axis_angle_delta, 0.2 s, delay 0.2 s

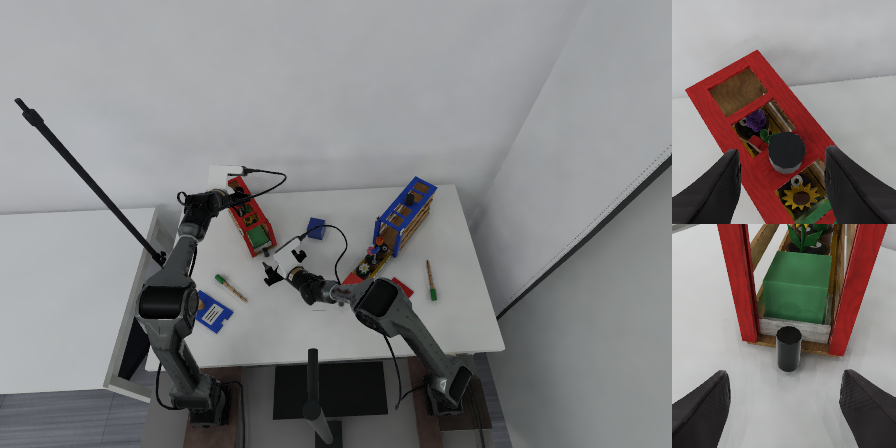R 388 152 51, 68 60 -43, 66 -75 0, 60. L 525 257 209, 71 -5 -70, -8 -100 0, 45. Camera -150 -37 1032, 56 -1 -83, -4 -100 -2

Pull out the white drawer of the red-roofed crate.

right position: 0.8 0.3 -0.4; rotation: -0.96 -0.01 0.28 0.1; gripper: 4.5
left position: 0.3 -0.2 -0.9; rotation: -0.72 -0.04 0.70 0.1; gripper: 6.0
